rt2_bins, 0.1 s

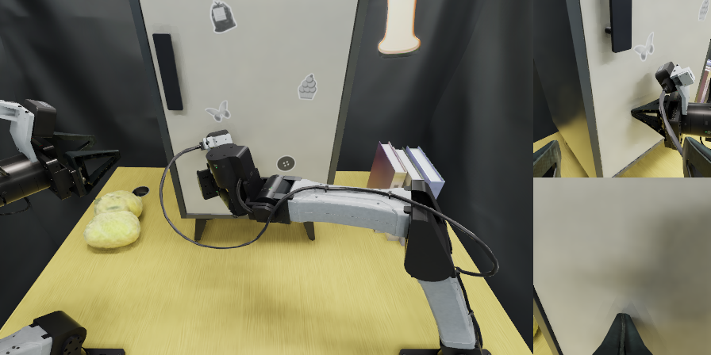R 315 121 308, 88 44 -20, 45 -89 3, 0. L 172 276 443, 79 -61 -8, -61 -79 0, 74. Camera -248 1 713, 79 -1 -62, 0 -100 1

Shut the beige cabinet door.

0 128 128 128 128 128 128 255 128 128 128 128 128 128 63
